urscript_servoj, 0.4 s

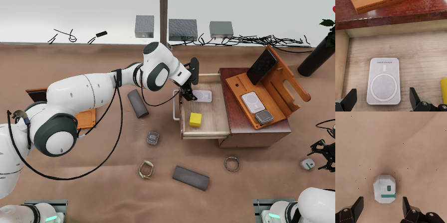R joints -24 -4 -18 -162 9 145 16, 235 -711 57, -11 23 -97, -91 -41 1, 68. L joints -28 61 -29 -59 -6 139 61, 555 -160 159, -6 -62 -78, -99 10 0, 86. Camera 14 7 1021, 45 -3 -89, -1 -100 2
servoj([-0.4150, -0.0680, -0.3056, -2.8354, 0.1631, 2.5309, 0.2777]) # right
rq_move(59) # right
servoj([-0.4918, 1.0653, -0.5035, -1.0372, -0.1082, 2.4201, 1.0651]) # left
rq_move(6) # left

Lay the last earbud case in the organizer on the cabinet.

servoj([-0.4017, 0.0702, -0.2753, -2.8315, 0.2894, 2.6571, 0.1495]) # right
rq_move(58) # right
servoj([-0.5592, 1.2000, -0.4918, -0.8551, -0.0920, 2.3868, 1.0667]) # left
rq_move(7) # left
